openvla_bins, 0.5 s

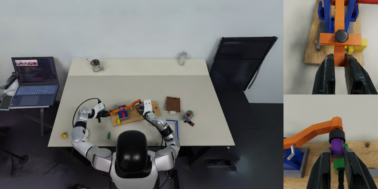R 1 78 1095, -35 -39 85, 94 -15 31, 15. L -218 129 1100, 74 15 65, 31 79 -53, 12. Camera 1068, 2 -57 -82

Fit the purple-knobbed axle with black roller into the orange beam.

127 125 131 128 128 128 0 128 128 128 128 128 128 0
